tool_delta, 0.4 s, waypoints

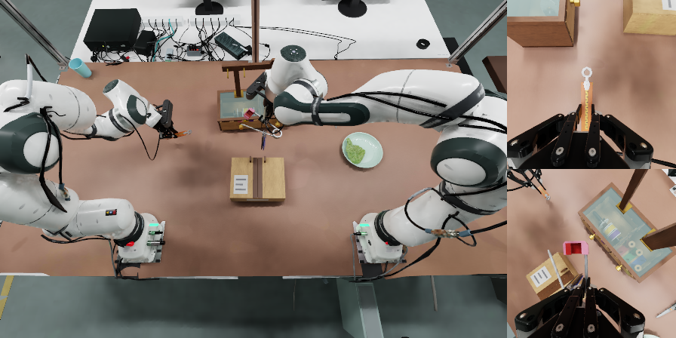R 44 784 525, -17 98 6, 58 5 81, 6. L -398 939 554, 32 95 1, 4 -1 -100, 23. Camera 1027, -1 93 37, 100 1 0

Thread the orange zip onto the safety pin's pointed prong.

R500500500500500500494 L575510487496528511477
